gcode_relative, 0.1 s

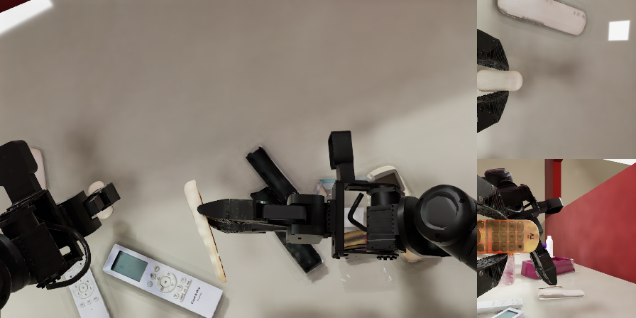R 353 -13 192, 42 91 0, 0 0 -100, 44. L 464 124 81, 36 -28 -89, 0 -95 30, 28. Camera 154 16 1181, 25 -10 -96, -38 -92 0

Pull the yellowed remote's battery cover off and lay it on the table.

T1 G91 G1 X0.0 Y0.0 Z0.0 A0.0 B0.0 C0.0 S0.0
T2 G91 G1 X4.9 Y3.0 Z-7.3 A4.3 B0.3 C0.1 S22.8
